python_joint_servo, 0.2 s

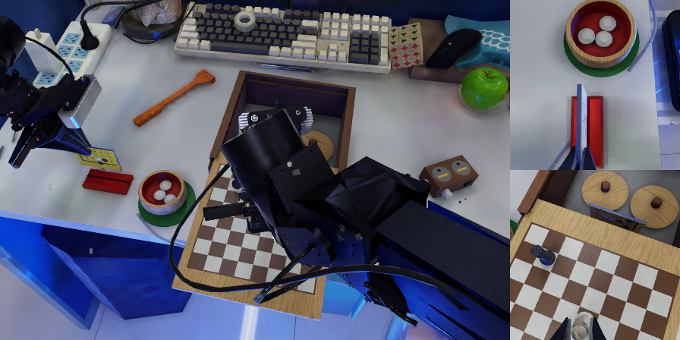R joints 47 99 79 -32 19 23, 357 -13 155, 61 18 -77, 29 -96 0, 11. L joints 8 133 120 -83 33 105, 440 282 93, -3 -57 -82, -100 5 0, 3. Camera 75 -28 605, 57 8 -82, 13 -99 0
right.servo_j([0.819, 1.733, 1.376, -0.563, 0.337, 0.403])
right.gripper.move(0.011)
left.servo_j([0.146, 2.327, 2.101, -1.457, 0.578, 1.829])
left.gripper.move(0.003)

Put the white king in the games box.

right.servo_j([0.819, 1.727, 1.376, -0.573, 0.340, 0.407])
right.gripper.move(0.000)
left.gripper.move(0.000)
